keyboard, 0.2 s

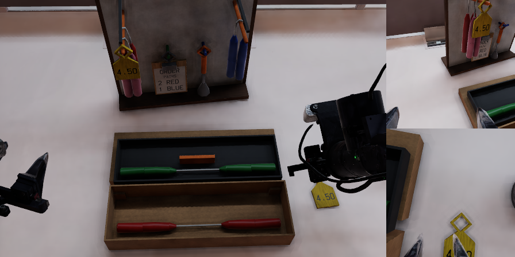R 223 631 367, -12 88 47, 98 3 21, 27. L -260 504 310, 26 26 93, 96 0 -27, 64. Camera 721, -1 82 58, 100 1 0

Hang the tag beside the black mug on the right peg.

R> d15 f14 s21 k9 e2 l2
